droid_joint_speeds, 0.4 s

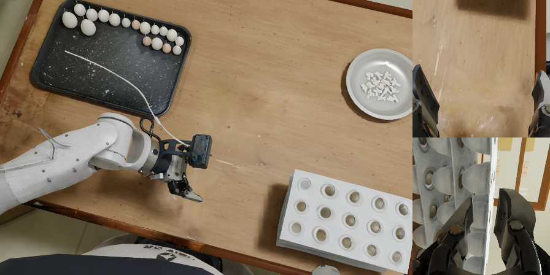R joints -160 -72 110 -108 -154 36 -32, 182 -299 136, 91 38 -16, 15 5 99, 22. L joints 70 -53 -36 -100 47 -38 -31, 310 2 152, 0 -81 -59, -98 -11 15, 101. Camera 144 -45 1119, 26 7 -96, 25 -97 0

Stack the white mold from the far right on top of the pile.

[0.00, -0.01, 0.00, 0.00, 0.00, 0.00, 0.00, 0.81, 0.00, 0.00, 0.00, 0.00, 0.00, 0.00, 0.00, 0.21]
